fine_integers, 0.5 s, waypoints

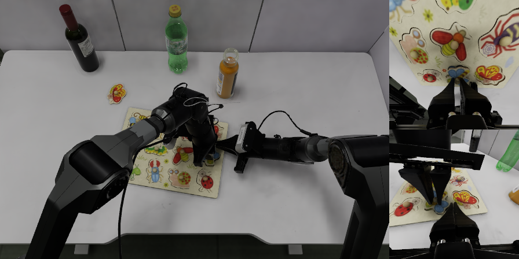R 362 -78 17, 24 85 -46, 96 -27 0, 0. L 332 -46 29, -15 -25 -96, 97 -23 -9, 11. Camera 9 -3 847, 44 0 -90, 1 -100 1
36227,-7837,1725,-17959,-13649,-10880,0,33210,-4567,2949,23551,18806,-4164,1122

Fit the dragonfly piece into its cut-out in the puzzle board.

35951,-8102,979,-18187,-13768,-10608,0,33084,-4661,2106,22929,17971,-3957,0
